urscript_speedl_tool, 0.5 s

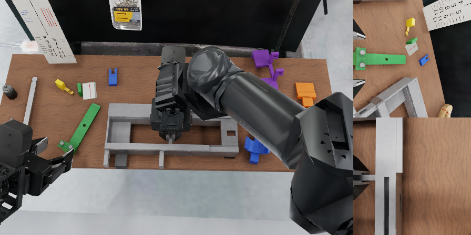R -13 806 337, -2 100 0, 100 2 -2, 8. L -255 774 286, 30 64 70, 92 0 -39, 57. Camera 936, 0 91 42, 100 0 0

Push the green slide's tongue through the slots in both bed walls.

speedl(in_tool([0.000, 0.000, 0.000, 0.00, 0.00, 0.00]), a=5) # right
rq_move(255) # right
speedl(in_tool([-0.010, -0.001, 0.040, 0.00, 0.00, 0.00]), a=5) # left
rq_move(117) # left
